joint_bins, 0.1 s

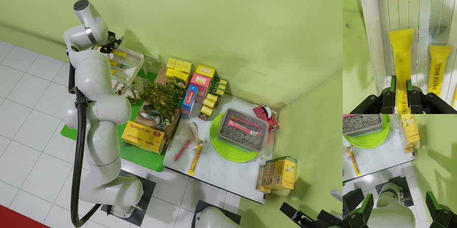R joints -14 -75 -10 -138 -9 79 -4, 149 -369 507, 25 -7 -97, -26 -96 0, 91. L joints 15 38 21 -70 -20 113 135, 684 603 258, 17 -2 -99, -98 9 -17, 20. Camera 107 26 1134, 33 12 -93, 34 -94 0

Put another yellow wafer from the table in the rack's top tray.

128 128 128 128 128 128 128 255 128 128 128 127 128 129 128 56
